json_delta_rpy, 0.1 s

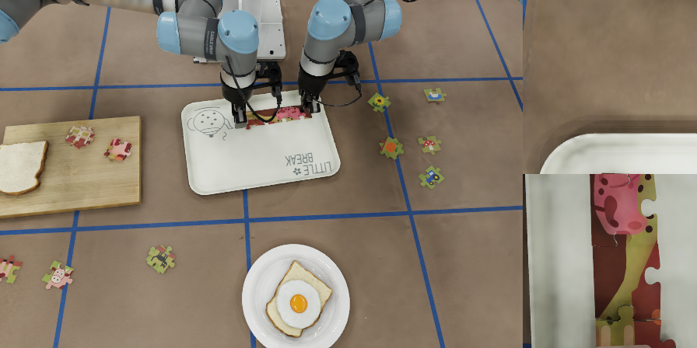R 324 -17 17, 0 0 -100, 100 8 0, 44. L 303 164 17, 0 0 -100, 99 11 0, 0. Camera 852 -40 828, -41 8 -91, 8 100 5

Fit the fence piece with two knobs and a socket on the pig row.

{"right": {"grip": 0.65}}
